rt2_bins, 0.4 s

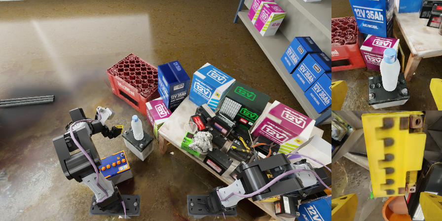R 55 -487 120, 0 -5 -100, -2 -100 5, 68. L 368 248 175, 60 -66 -45, -73 -68 2, 93. Camera -123 14 989, 57 -2 -82, 0 -100 2

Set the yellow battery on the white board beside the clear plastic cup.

0 128 128 119 127 129 128 73 128 128 128 128 128 128 0
